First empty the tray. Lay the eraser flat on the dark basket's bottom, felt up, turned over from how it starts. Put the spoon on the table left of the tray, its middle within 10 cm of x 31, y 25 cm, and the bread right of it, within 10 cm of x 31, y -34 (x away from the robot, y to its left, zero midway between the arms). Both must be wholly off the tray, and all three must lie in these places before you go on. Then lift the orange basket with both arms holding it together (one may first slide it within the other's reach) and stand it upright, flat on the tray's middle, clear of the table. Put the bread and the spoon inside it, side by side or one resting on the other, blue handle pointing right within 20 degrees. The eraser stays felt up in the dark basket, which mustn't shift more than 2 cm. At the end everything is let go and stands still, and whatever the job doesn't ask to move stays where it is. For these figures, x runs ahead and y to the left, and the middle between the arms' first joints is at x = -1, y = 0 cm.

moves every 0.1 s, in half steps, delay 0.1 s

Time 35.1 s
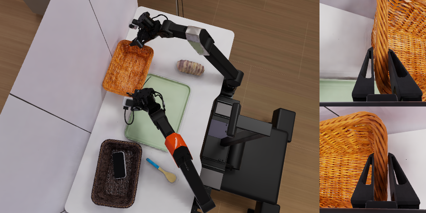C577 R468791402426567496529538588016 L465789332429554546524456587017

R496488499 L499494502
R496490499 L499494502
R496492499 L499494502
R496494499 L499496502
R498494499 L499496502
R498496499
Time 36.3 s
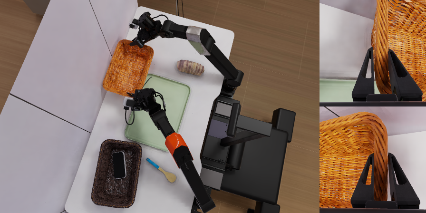C577 R469791402425566496529537588016 L467790332429553547524456586017

R573480429 L569476434500504500490
R582476417497502501490 L576472422
R582478413 L576470417
R578484412 L573476414
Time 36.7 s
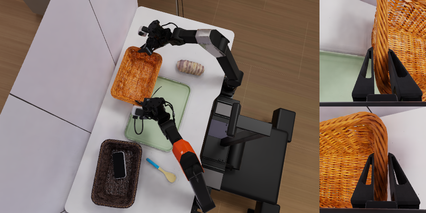C577 R481789390425566497529537588016 L478788320430553547525456586017

R573488408 L569482413500504500490
R569494406500500500490 L563488410
R565498405 L560492407
R563502404500500500490 L558496406
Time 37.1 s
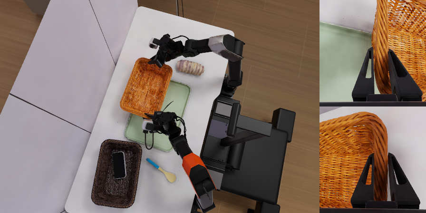C577 R494789374425567498531537588016 L490788304430553548525456586017

R560502403 L556498406502504501490
R553506415499500502490 L550502418
R547510426 L544504429
R533524451 L533518452
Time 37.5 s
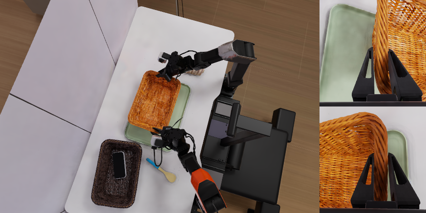C577 R504790357425566500532537587016 L499790287430553548526456586017

R523536468 L524530470
R514540486 L513532488
R509538493 L508530496
R505526498500500496530 L504518501498502499529
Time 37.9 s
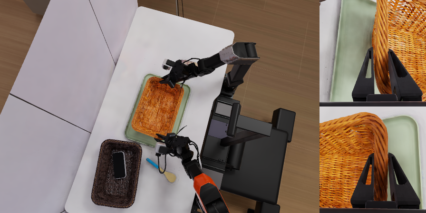C577 R507794352424564499530538588016 L502794282430552549527456585017

R504518500500500496530 L501510503498502499529
R502512505501504496523 L501504503498502499523
R503514516502508494505 L503508497496500499505
R503514516502508494500 L503508497
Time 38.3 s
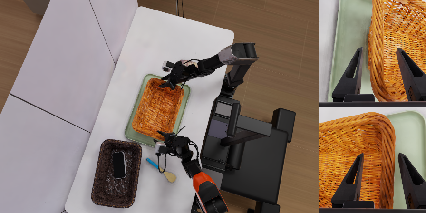C577 R507795349424564495527539588045 L502795283430551550527455585045

R503514516504508495500 L503508497
R502512511503506497500 L503506497
R510492508 L509486493
R517472506 L515468488
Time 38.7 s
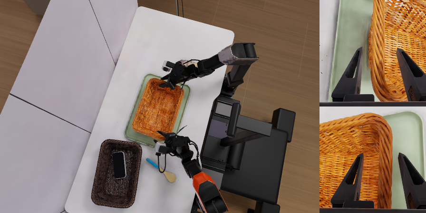C577 R508796350425566497529538588045 L503796282431553549527456586045

R529446509501500498500 L519442471498504499500
R537426514502500501500 L522428457496508499500
R563444536508496490500 L515444420481516495500
R584464555513492481500 L504462391469526493500
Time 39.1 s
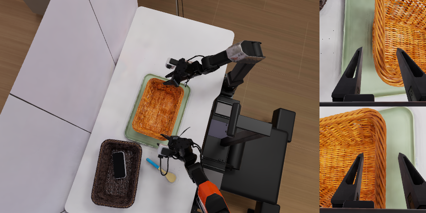C577 R514789352428570498531534589045 L508790276436560548531463587045

R599488567514492475540 L499494371463524490492
R603498568514492473540 L501514370460522492492
R603516566517492472536 L509538379459522491494
R601528561517492472517 L511550391461522490500
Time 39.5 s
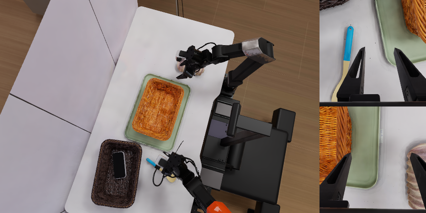C577 R533789364443582501528518594083 L510792255451577541550486585038

R599538554515494471506 L510544416471514491500
R594542550512494473500 L507534436479506492500
R573532538510496480500 L504516467489504496500
R553524528507500486500 L501506485
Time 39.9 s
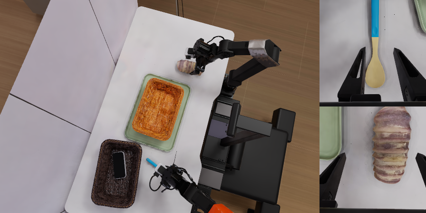C577 R551796375459591506523504597093 L511799241460586531559499580037

R529510515505500493500 L500502496
R513504505
R504500501
hold
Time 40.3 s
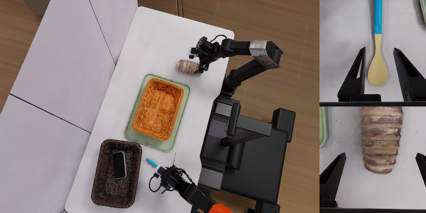C577 R556798377463593507523501597093 L511800240460587530559499581037

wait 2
R497516503 L492516505
R489534507 L485530512
R484554509 L478550518
R479566509500504496500 L475564523
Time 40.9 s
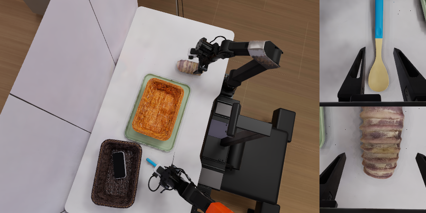C577 R554801377462592508523501597093 L509803241459586531559500581037

R485558507500504496500 L480560518
R490546503 L489550513
R491536501 L490538509
R491534501 L489532511
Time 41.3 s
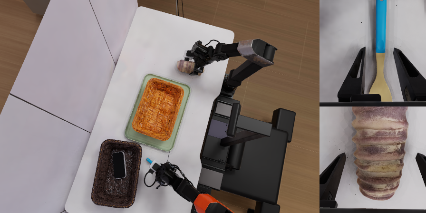C577 R551810379462592509525501597093 L505812244459586530559500581037

R496522500499500497460 L495522507498500499464
R500512500499500497460 L499514502498500499464
R500504500499500497470 L502506501500500500478
R500504500501500498487 L501502503500500500488
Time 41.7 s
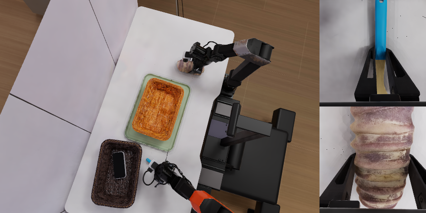C577 R550813379463592509525501597063 L504815245459586530559500581013

R498504499501500498487 L502502501500500500488
R500504500501500498487 L502500501500500500488
R502488501 L504486501
R503472499 L506472500
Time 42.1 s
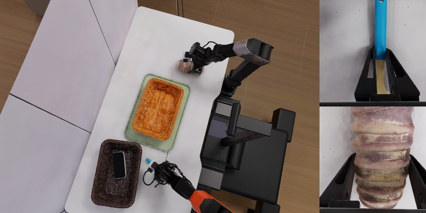C577 R550813379464593509525501597063 L504815245459586530559500581013

R505448498 L507450498
R503430499 L504428501
R500432500502500507490 L501430503
R500444500502500507490 L501440503
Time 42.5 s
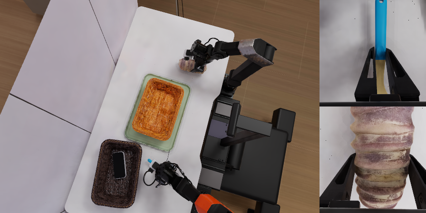C577 R552806379466594508525501597063 L506807244461588529559500581013

R500468500 L499466502
R497484501 L499482502
R498494499 L500494500
R500494500 L500496500
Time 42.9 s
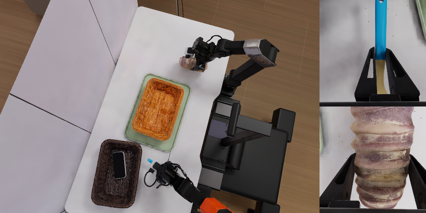C577 R552801379464593509525500597063 L506802244460587530559500581013

R500494500 L497496501
R497494501 L497496501
R497496501 L497496501
hold
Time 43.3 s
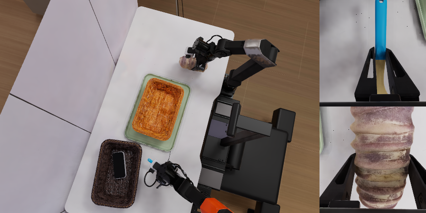C577 R552800379464593509525500597063 L506802244460587530559500581013

hold
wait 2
L499478508499510502490
L498456516499518504490
L495420541501536509490
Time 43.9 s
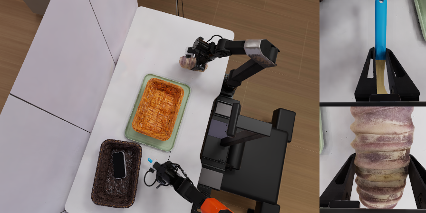C577 R552800379464593509525500597063 L506799245460587530562501579013

L495398560502548511490
L490418596503554514490
L486452623501556513490
L491494640497558507490
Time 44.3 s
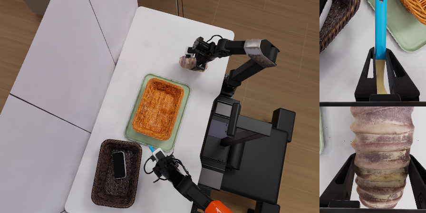C577 R552800379464593509525500597063 L505781258463582545583507555013

L491512644495556507490
L490522646495554507490
L490524648495554507490
L488526647495552507490
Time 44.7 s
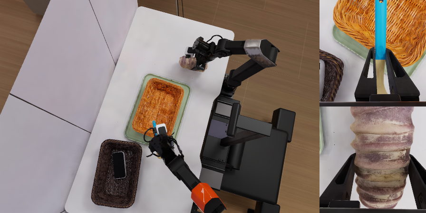C577 R552800379464593509525500597063 L503778285476579556597516520013

L487528649495552509490
L490546637493548508490
L489566626490544505490
L492594591487530501490
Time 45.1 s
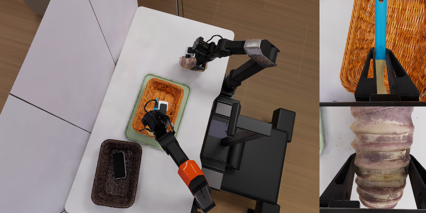C577 R552800379464593509525500597063 L501778310489578562596525486013

L491614565485518499490
L495624537484512498490
L495614524487508500490
L497592514489506500490
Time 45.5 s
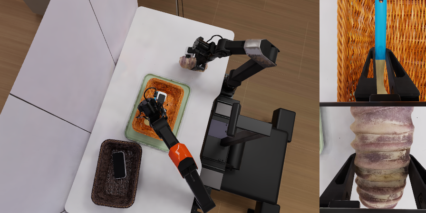C577 R552800379464593509525500597063 L500795322495582558593525473013

L499570508492504499490
L498550506
L497540503
L497524501498502499514
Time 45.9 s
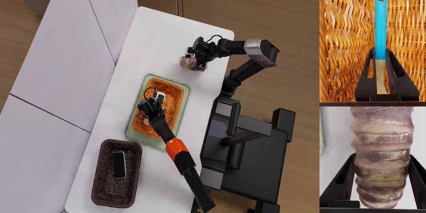C577 R552800379464593509525500597063 L499806324496584555593524471013

L498514499500502500514
L498508499500502500511
L499506497
L501504498
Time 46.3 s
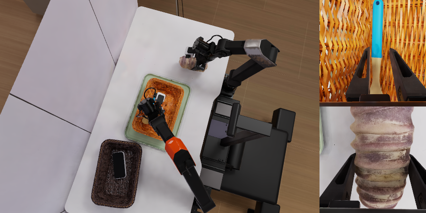C577 R552800379464593509525500597063 L499809324496584554592524470025

hold
hold
hold
hold
R496480494500490500490 L500480489
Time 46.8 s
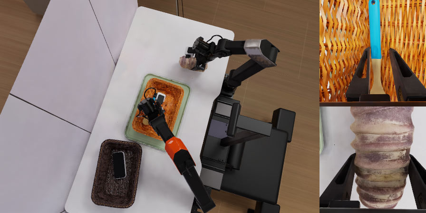C577 R552800379464593509525500597063 L499809324496584554592524469025

R493462489499480502490 L501460479
R477432475498464506490 L502430467502496501500
R469414463497452507490 L501408458506494502500
R450424441497444509490 L510394440510484497500
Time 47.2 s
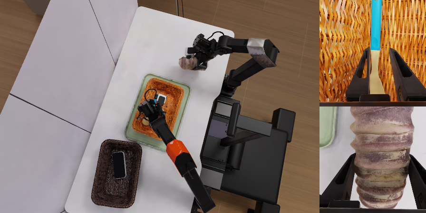C577 R551791375462593501506501600063 L501803319497585553592522469025

R436448421497440507490 L518388423513474494500
R429480405497440503490 L522392401515466493540
R423498399497442503490 L522390389522462493540
R422508394497440503490 L513414368522460493540
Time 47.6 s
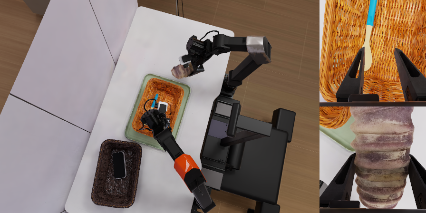C577 R539782360459590484466502594063 L504788305493582557598517487049

R423510392497440503490 L506434359522458493536
R422510394497442503490 L498460352520458492523
R420510393497442503490 L493474352519460494510
R425512397497446501490 L490482355517460494500
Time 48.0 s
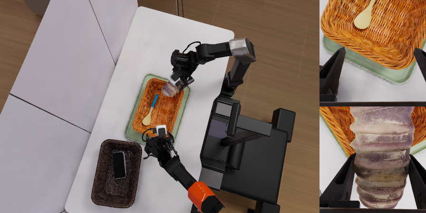C577 R525781340466588466430500572063 L505781280484576563599508515093

R428514401498448499490 L490484360517460494500
R443516423498460499490 L493486388514468497500
R455516443498472499490 L493488416509474499500
R477514470501486498490 L495490456504486500500
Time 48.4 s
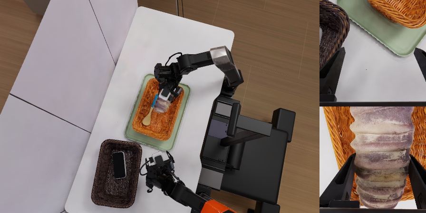C577 R513782324476587456411500546063 L503780257474572565593500536093

R489506483 L497496480502494501500
R498504493 L500498496
R500502496
R501502496
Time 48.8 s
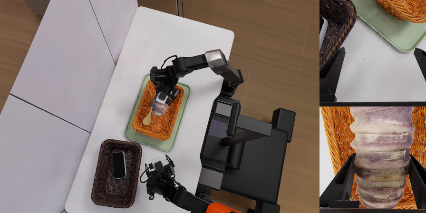C577 R511783321478587455410500543063 L503779253472571565592499540093

R501502496
R501502496
hold
hold
hold
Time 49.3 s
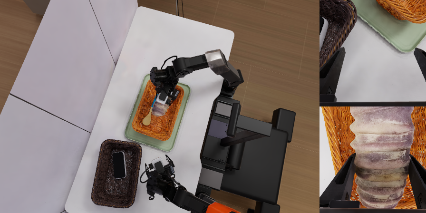C577 R511783321479587455410500543063 L503779253472571565592500540093

hold
R499520497503496499490
R498540493506494496490
R498568489511492493490
R499582487514490492490
R500586487514488492490
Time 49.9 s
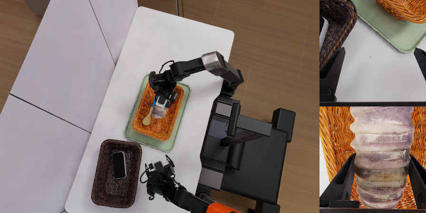C577 R511791319482589458408499538063 L503779253472571565592500540093

R498582489514490492490
R498562493508494495490
R500544496503496497490
R500532500
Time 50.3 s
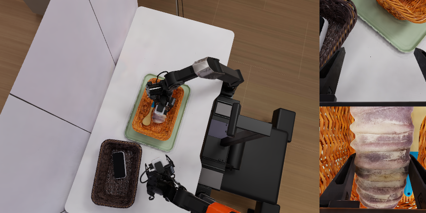C577 R510805317488592464406501533063 L503779253472571565592500540093

R500526500
R502516501502500501514
R502506501502500501511
R502500501500500500508
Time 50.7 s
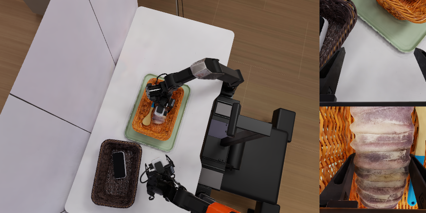C577 R510809317488593464405500532069 L503779253472571565592500540093

hold
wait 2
R501478509
R501454515
R498428523
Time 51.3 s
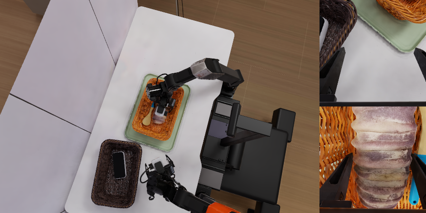C577 R511808318490593465405501532073 L503779253472571565592500540093

R498414527
R504404536491510507500
R507402543483518511500
R525402571475532514521
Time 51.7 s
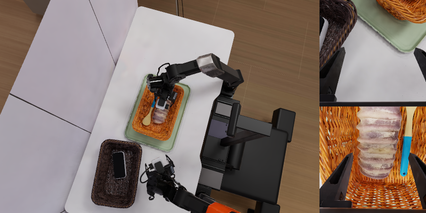C577 R512793323487592462406501535073 L503779253472571565592500540093

R541402590470540519521
R563424607476540519512
R573444606480536518500
R567466585487528512500
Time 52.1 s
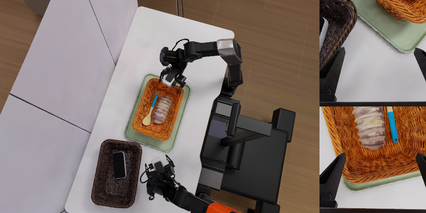C577 R519779340468582452418501557093 L503779253472571565592500540093

R551478564492522510500
R526486529495510507500
R510494512
R502496501
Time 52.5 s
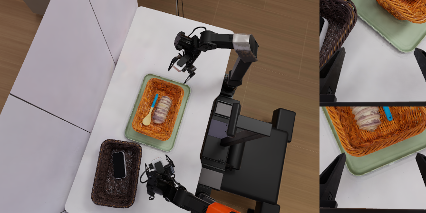C577 R527775351458577452425501567093 L503779253472571565592500540093

hold
hold
hold
hold
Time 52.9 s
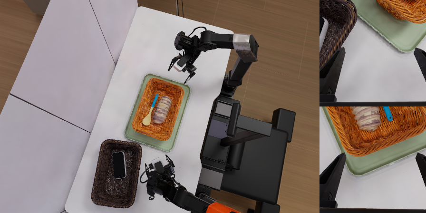C577 R527775351458577452425501566093 L503779253472571565592500540093

hold
hold
hold
hold
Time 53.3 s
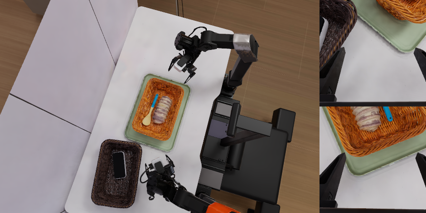C577 R527775351458577452425500566093 L503779253472571565592500540093

hold
hold
hold
hold
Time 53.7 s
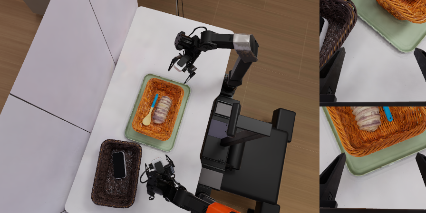C577 R527775351458577452425500566093 L503779253472571565592500540093

done
